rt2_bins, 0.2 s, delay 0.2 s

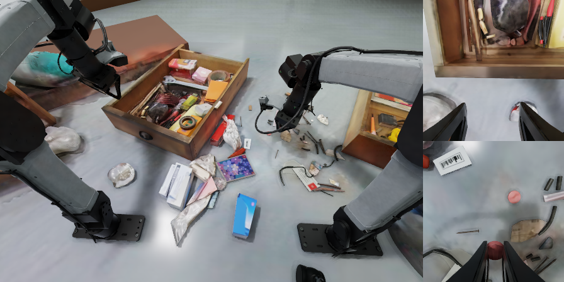R 325 -207 94, 9 10 -99, 87 -49 3, 16. L 341 348 228, 20 1 -98, -39 -91 -9, 52. Camera -86 -7 557, 60 7 -80, 6 -100 -4

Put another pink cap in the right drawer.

0 134 106 134 127 124 120 224 128 128 128 128 128 128 121
